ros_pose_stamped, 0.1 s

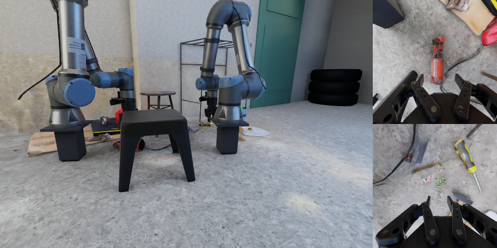R 358 -398 88, 0 0 -100, 64 -77 -1, 47. L 87 127 120, 0 0 -100, 92 -40 0, 84. Camera -930 -75 416, 96 -10 -26, -11 -99 0
right_pose: {position: {x: 0.3576, y: -0.3977, z: 0.0883}, orientation: {x: -0.940, y: -0.342, z: 0.001, w: 0.003}}
right_gripper: {position: 0.0472}
left_pose: {position: {x: 0.0875, y: 0.1266, z: 0.1196}, orientation: {x: -0.835, y: -0.549, z: -0.001, w: 0.002}}
left_gripper: {position: 0.0835}

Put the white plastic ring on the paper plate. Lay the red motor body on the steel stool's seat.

right_pose: {position: {x: 0.3590, y: -0.3978, z: 0.0877}, orientation: {x: -0.940, y: -0.342, z: 0.001, w: 0.002}}
right_gripper: {position: 0.0476}
left_pose: {position: {x: 0.0877, y: 0.1266, z: 0.1192}, orientation: {x: -0.836, y: -0.549, z: -0.001, w: 0.002}}
